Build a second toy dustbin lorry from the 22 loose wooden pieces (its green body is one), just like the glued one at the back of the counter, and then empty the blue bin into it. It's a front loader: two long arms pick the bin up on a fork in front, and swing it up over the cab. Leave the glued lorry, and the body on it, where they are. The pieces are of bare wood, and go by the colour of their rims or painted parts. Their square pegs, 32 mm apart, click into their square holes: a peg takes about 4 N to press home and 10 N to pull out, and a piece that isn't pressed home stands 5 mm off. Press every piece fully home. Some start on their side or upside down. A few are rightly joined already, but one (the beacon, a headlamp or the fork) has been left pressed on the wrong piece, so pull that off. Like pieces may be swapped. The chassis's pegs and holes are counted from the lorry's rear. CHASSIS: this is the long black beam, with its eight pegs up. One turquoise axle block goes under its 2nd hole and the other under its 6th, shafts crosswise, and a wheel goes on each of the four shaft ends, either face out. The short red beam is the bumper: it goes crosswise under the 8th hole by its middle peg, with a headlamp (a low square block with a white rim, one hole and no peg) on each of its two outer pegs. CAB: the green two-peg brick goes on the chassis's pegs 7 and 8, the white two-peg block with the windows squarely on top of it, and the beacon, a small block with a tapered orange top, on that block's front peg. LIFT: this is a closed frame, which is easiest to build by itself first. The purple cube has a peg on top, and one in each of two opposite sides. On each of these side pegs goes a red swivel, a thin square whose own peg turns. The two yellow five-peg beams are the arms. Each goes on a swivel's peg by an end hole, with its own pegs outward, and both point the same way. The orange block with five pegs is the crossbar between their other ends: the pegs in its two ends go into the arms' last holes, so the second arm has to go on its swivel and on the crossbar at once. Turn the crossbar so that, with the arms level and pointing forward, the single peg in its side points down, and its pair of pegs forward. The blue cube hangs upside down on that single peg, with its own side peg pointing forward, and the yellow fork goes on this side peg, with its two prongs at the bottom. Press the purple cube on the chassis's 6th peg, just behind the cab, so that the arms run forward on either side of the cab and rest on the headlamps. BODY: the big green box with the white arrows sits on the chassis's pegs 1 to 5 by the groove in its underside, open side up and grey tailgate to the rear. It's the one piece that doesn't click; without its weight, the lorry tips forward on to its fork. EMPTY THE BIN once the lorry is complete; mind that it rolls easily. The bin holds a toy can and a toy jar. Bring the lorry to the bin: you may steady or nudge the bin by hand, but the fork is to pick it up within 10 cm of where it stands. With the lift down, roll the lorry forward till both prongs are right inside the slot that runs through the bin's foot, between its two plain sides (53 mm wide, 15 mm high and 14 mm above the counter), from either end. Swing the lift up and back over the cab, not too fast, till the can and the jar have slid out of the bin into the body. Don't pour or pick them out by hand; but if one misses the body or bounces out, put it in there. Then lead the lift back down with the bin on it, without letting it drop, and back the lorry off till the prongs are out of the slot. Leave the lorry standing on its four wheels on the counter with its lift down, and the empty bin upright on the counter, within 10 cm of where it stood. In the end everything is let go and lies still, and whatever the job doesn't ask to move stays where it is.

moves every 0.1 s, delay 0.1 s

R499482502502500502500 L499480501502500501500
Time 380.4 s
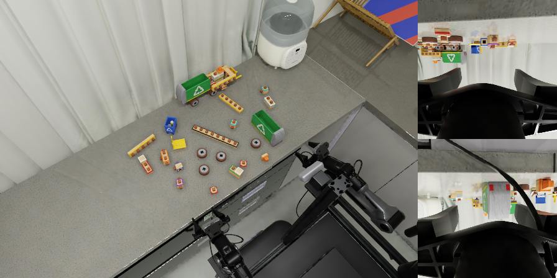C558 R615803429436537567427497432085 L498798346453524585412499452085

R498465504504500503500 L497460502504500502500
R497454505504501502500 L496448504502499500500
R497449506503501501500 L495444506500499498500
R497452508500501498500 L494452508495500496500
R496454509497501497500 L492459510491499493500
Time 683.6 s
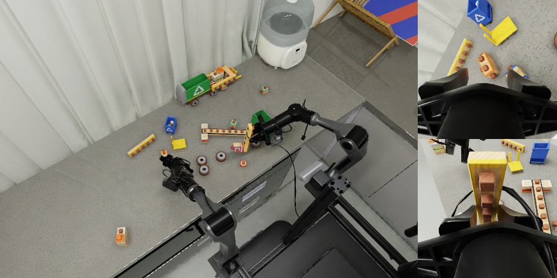C558 R548776426417553482488515598031 L462796408465562570582557491062

L504504500506488474500
L505504500506488474500
L505503500507488473500
L506503500507489473500
L506503500507489473500
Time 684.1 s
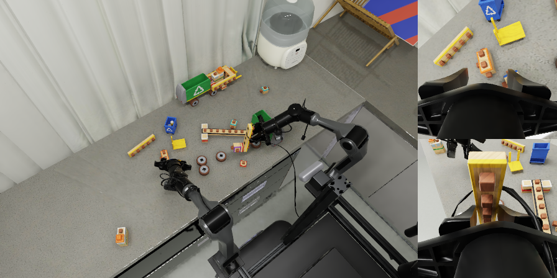C558 R548776426417553482488515598031 L459797408469566569594533511062

L508502501507489472500
L509501502508489472500
L506505502506492477500
L503507502503496483500
L503507503502498487500
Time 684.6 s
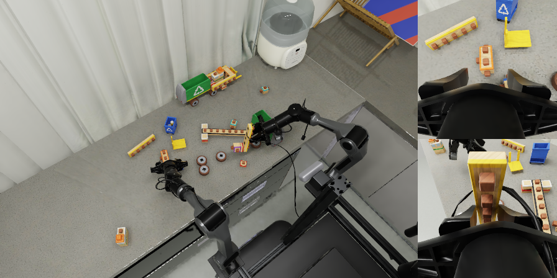C558 R548776426417553482488515598031 L454801408473568568596510528062

L505506503502499489500
L508504502502500490500
L509502502502501491500
L509501503502501491500
L509500503502501491500
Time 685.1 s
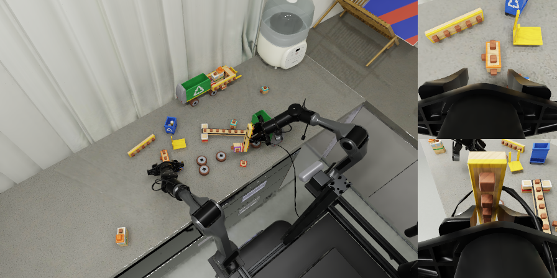C558 R548776426417553482488515598031 L451804408473570566595508530062

L509500503502501491500
L512499503502501491500
L514497502502501491500
L516496502503502492500
L516495502503502492500
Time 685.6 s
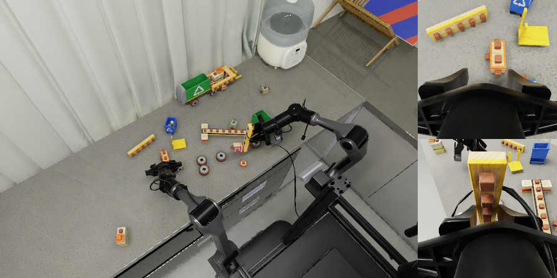C558 R548776426417553482488515598031 L449806408473570566595506532062

L516495502502503493500
L516495501502502492500
L514495501502502493500
L511495501502501495500
L506496500502501497500
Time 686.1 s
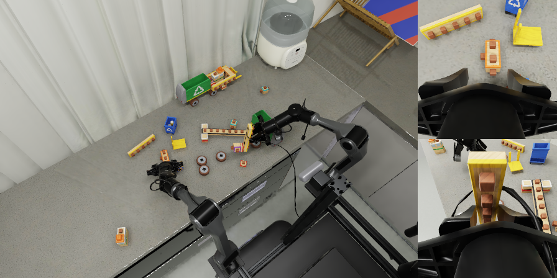C558 R548776426417553482488515598031 L453805409478571567595501530062

L503498500
L502501499
L502502499
L502502499
hold
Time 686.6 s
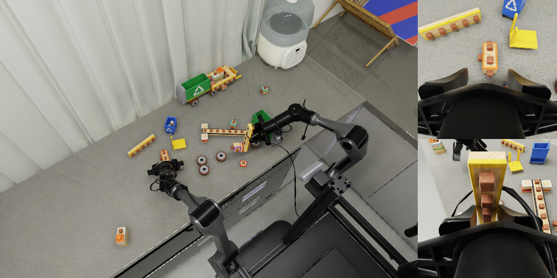C558 R548776426417553482488515598031 L453804409479570568595499531062

hold
hold
hold
L494501514
L489502527
L490502526
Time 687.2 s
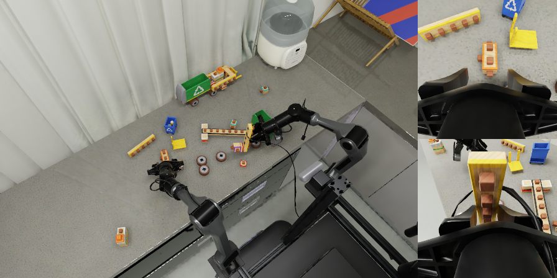C558 R548776426417553482488515598031 L451804412479570569595499530062

L493510522
L495516518
L495516517
L494513515
L493509513501499503500
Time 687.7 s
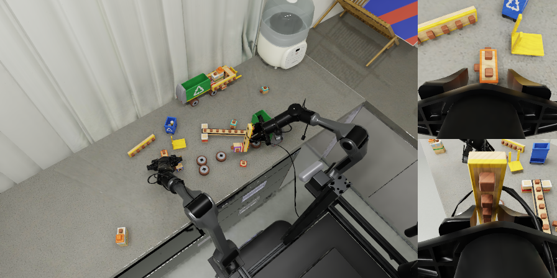C558 R548776426417553482488515598031 L451812418482572567596497529062

L493506511502498503500
L493504509502498503500
L494501508501499503500
L495501507501499503500
L495501508501499503500
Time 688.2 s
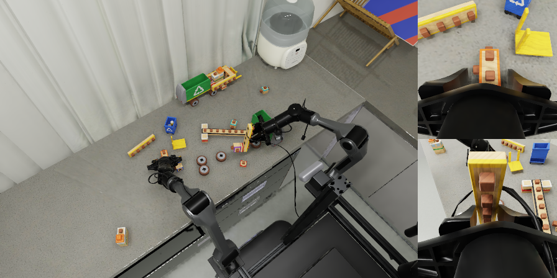C558 R548776426417553482488515598031 L450816420481572567595498530062

L495502508501500503500
L495502508
L495499506501499503500
L496496505502499503500
L497496505
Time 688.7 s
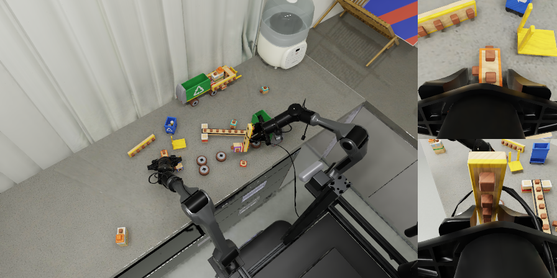C558 R548776426417553482488515598031 L449817421480571568595498530062

L497496504
L498497503
L498497503
L498498502
L499498502
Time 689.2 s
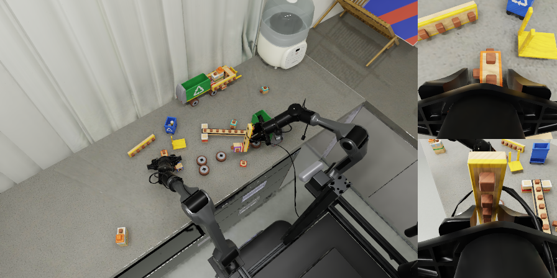C558 R548776426417553482488515598031 L449817422479570568595499530062

L499498501
L499498501
L499498501
L499498501
hold
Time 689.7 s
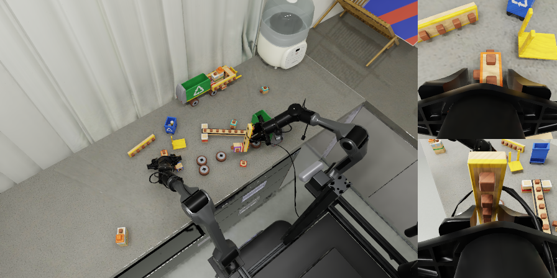C558 R548776426417553482488515598031 L448817422479570568595500530062

hold
hold
L500500500499500500460
L500500500499500500460
L500501500500500499460
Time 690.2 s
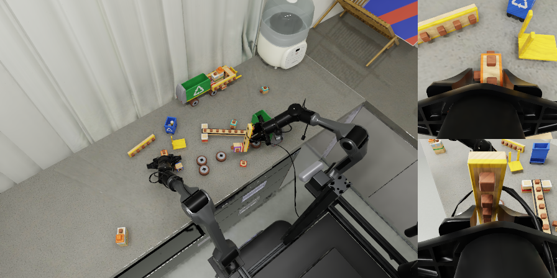C558 R548776426417553482488515598031 L448816422478570568595500530042

L500501499500500500460
L501501499500501500460
L501501499500500499460
hold
hold
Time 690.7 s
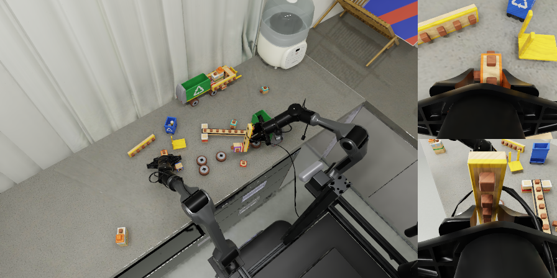C558 R548776426417553482488515598031 L448816423478570568595500530042

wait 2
R498499501507496502490 L500491499
R496498502513492505490 L499481499
R493497503518489506490 L499468499500503504490
R490496504520488506490 L499455500500506508490
R487495505521488507490 L498450500500509513490
R486494506521488507490 L498451499499511515490
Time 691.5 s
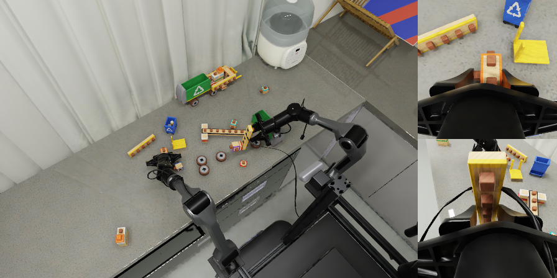C558 R546775427416551482475493596031 L449807422480570568597504524042

R485495506521488507490 L497457499498512516490
R484494506521489507490 L497462499496511516490
R484494507522489506490 L496474499497507512490
R484493508523489506490 L495484500499503507490
R484493508523488507490 L496490501501500504490
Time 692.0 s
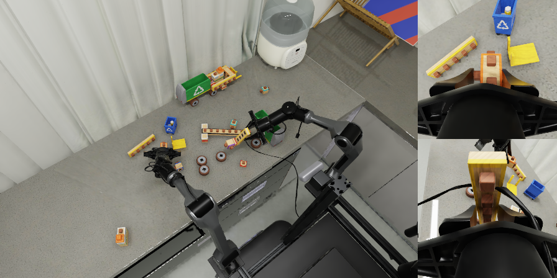C558 R540774428415549480460465585031 L449796422480570568598519509042

R484493508523488507490 L496491502502499503490
R484493507523488507490 L495491502502499503490
R484492507523489507490 L495491502502499503490
R484491507523489507490 L495492502502499503490
R484490508523489508490 L496493501501499503490
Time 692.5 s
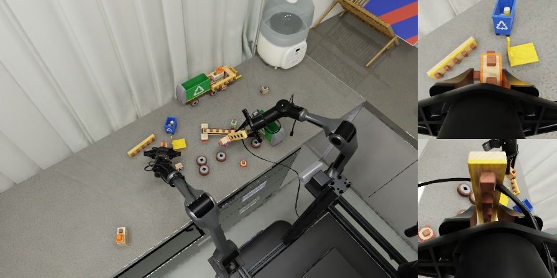C558 R534773429415547478451441564031 L449795422480570568598519509042

R485489508523489508490 L496495501
R485489508523489508490 L498496501
R485489508524489508490 L499498501
R485488508524489508490
R486488507524489508490
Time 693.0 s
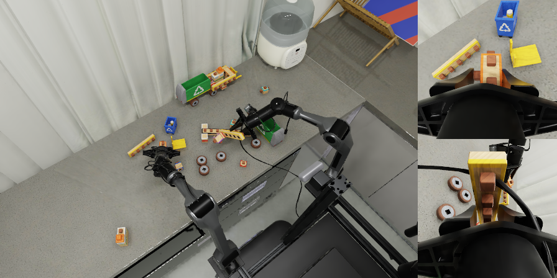C558 R528772431414546476448423537031 L448794422478569569597521510042

R487488507522490508490
R490488506518492507490
R491488506517493507490
R492487505517493507490
R493487504517493506490
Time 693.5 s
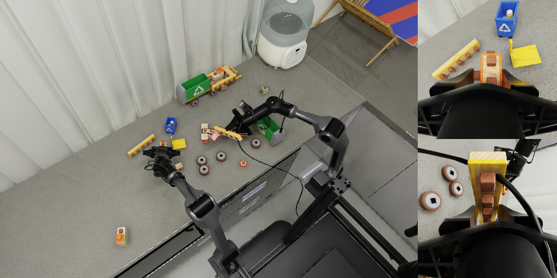C558 R524771432414545474451413511031 L448794422478569569597521510042

R493487504519492507490
R493487504521490508490
R495487504517493507490
R498487503511496505490
R499487502506499504490
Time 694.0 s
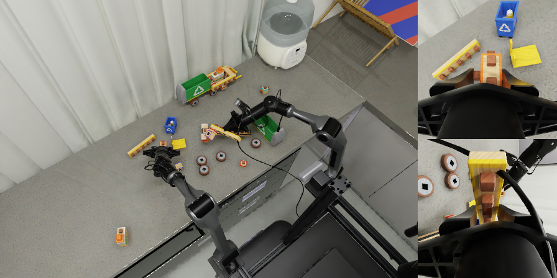C558 R522771433415545473456411492031 L448794422478569569597521510042

R499487502505500503490
R499487503504500503490
R499487503504500503490
R500489502503500503490
R501493501502500502490
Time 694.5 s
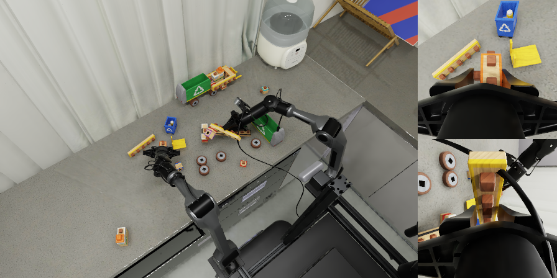C558 R521770433414544473457410490031 L448794422478569569597521510042

R501494501
R501494501
R501495501
R501496501
R500498501
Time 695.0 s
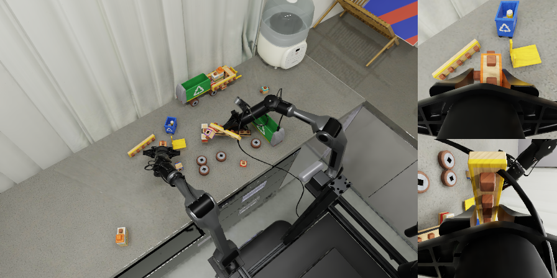C558 R522768433414544473458410489031 L448794422478569569597521510042

hold
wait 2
L510499489501500503490
L519497478502501506490
L521498477501501507490
L526497479502502508490
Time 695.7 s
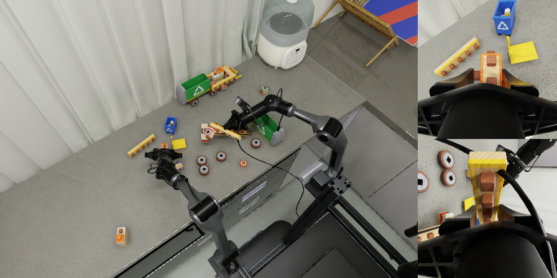C558 R522768433414544473458410489031 L452792417474567570596527510042

L532496481502503509490
L536497480502505511490
L538497482502505512490
L538497484502506513490
L536499485501505513490
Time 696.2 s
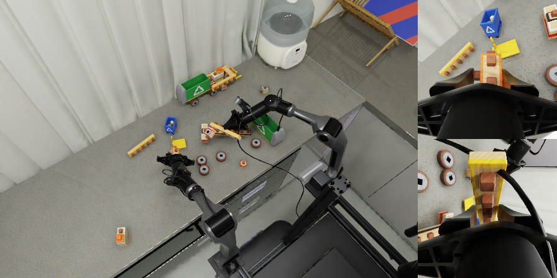C558 R522768433414544474458410489031 L467786409468558575591542507042

L537499487501506513490
L537500488501507514490
L533502490500506513490
L533503490500507514490
L535503491500507514490
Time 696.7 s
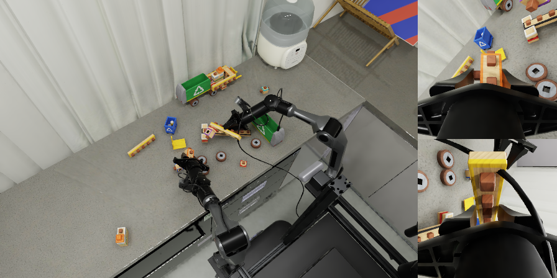C558 R522768433414544474458410489031 L483780405465546582581558502042

L524507494498506511490
L524507495498506511490
L528506495498507513490
L535504496498509516490
L538503497498509518490
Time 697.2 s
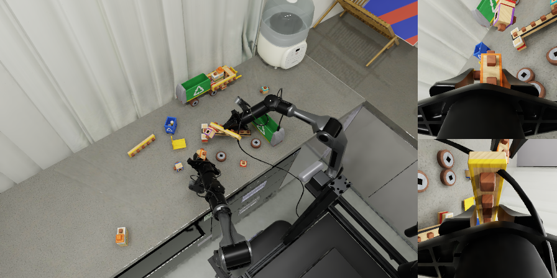C558 R522768433414543474458410489031 L497775402467536587571570498042

L530505498498507516490
L530506499497507516490
L533505501497508518490
L531506502496508517490
L529506505496507518490
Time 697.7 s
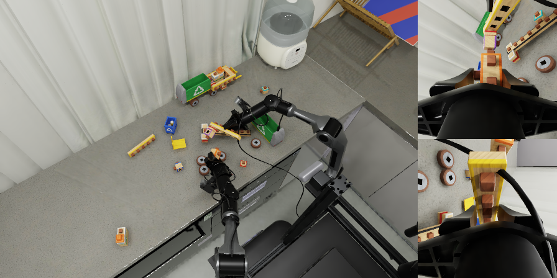C558 R522768433414543474458410489031 L512769400470525592558581496042

L528507508495506518490
L527506509495506518490
L523507511495505517490
L517508515495503516490
L513509518495502515490
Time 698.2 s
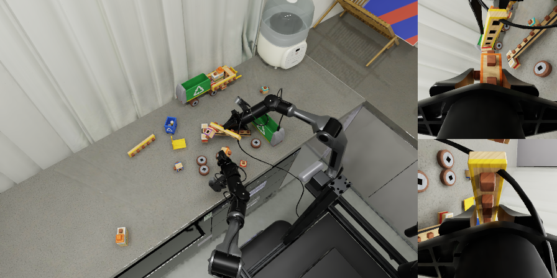C558 R522768433414543474458410489031 L520766401471521593546589494042

L511510519494502515490
L510510518494502514490
L510510517494502514490
L510510517495502514490
L511510517495502514490
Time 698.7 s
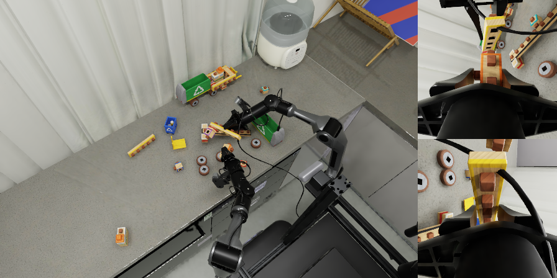C558 R522768433414543474458410489031 L522766404466521592540592493042

L510510516495502513490
L509510514496503512490
L508510511496504510490
L508510510496504510490
L508510510496505510490
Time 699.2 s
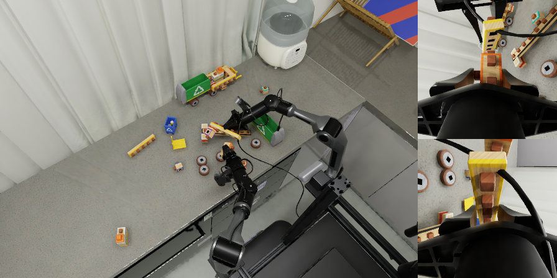C558 R522768433414543474458410489031 L522765406464521591537593493042

L508510510497505509490
L508510510497505509490
L507508509497504508490
L505505506498503506490
L504501503499503503490
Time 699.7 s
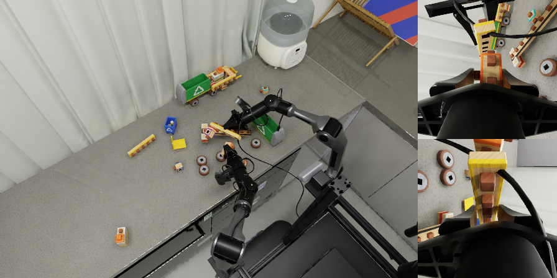C558 R522768433414543474458410489031 L524768408465522591530595489042

L502499501
hold
hold
L498499499
hold
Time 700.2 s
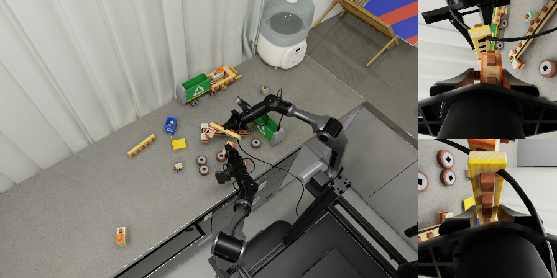C558 R522768433414543474458410489031 L525768408467522592529595488042

hold
L502497502500499501490
L505496504499499501490
L506495506
L505498505498498501490
L504499505498498501490
L505500506
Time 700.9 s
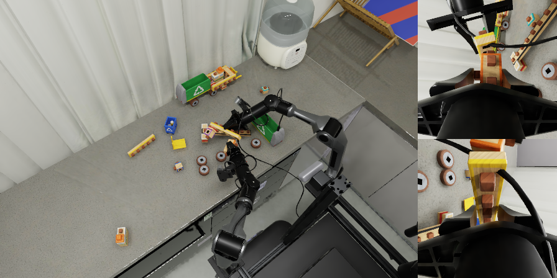C558 R522768433414543474458410489031 L527766410466522592527595487042

L505500506
L503501504
L502501502
L502501501
L502501500
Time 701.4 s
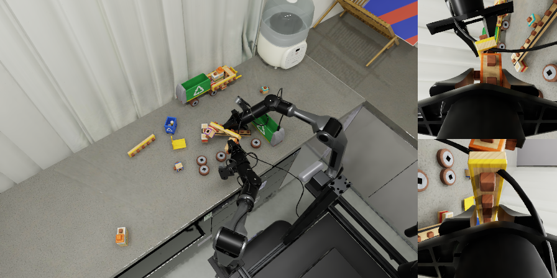C558 R522768434414543474458410489031 L527766412465522591527595487042

L502501500
L502501500
hold
hold
hold
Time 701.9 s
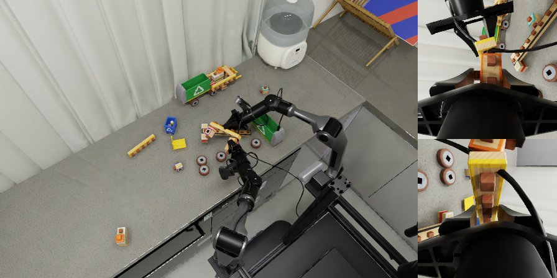C558 R522768434414543474458410489031 L527766412465523591527595487042

hold
L501499499
L502498498
L502496497
L502494497
L502493496
L502491495
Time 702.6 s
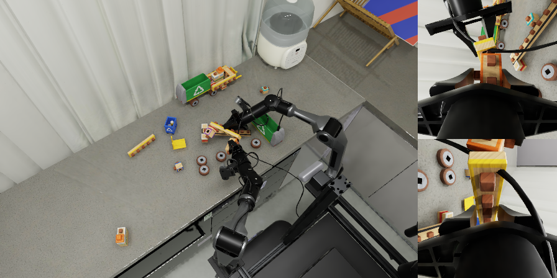C558 R522768434414543474458410489031 L528766411465524590526595485042

L502490495
L502489495
L501491496
L501492497
R500500502 L500494499507503497490
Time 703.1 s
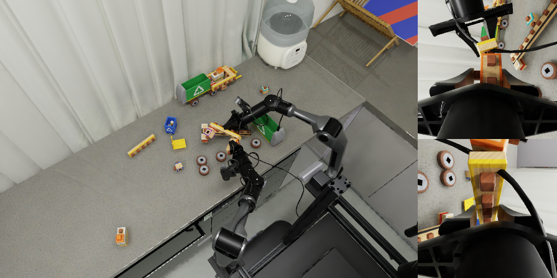C558 R522768433414543473458410489031 L528764410464524590527595486042

R500500502 L499496500512506495490
R500500502 L499498501515509493490
R500500502 L500500501516510493490
R500500502 L500499501517510494490
R500500502 L500499501517510494490
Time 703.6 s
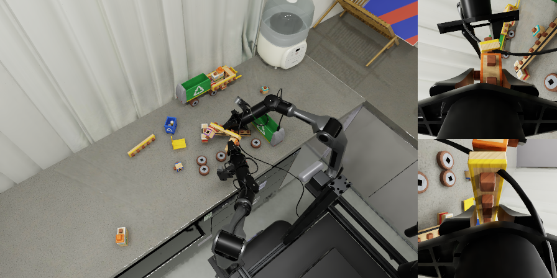C558 R522768433414543473458410489031 L528765411474510596533594499042

R500500502 L500498501517509493490
R500500502 L500498501518509493490
R500500502 L500496501512507492490
R500500502 L500494500505505491490
L500495500506500500490
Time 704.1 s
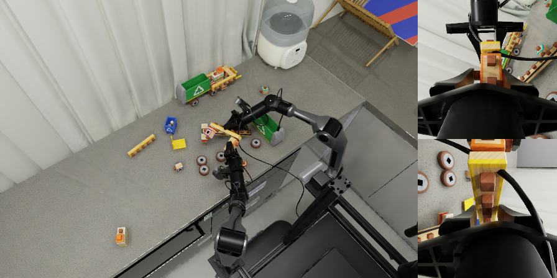C558 R522768433414544473458410489031 L528767413485498599543590508042

L500497500510495508490
L499498501508496505490
L498498501504499499490
R499500498 L497498500
R499500498 L498498499
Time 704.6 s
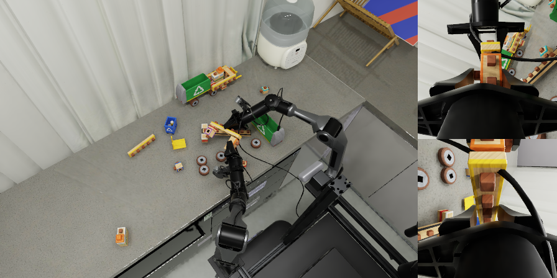C558 R522768434414544474458410488031 L528767414484494599540591512042

R499500497 L498498499
R500499497 L498497499
R500500498 L498498498
L498498498
L498498499
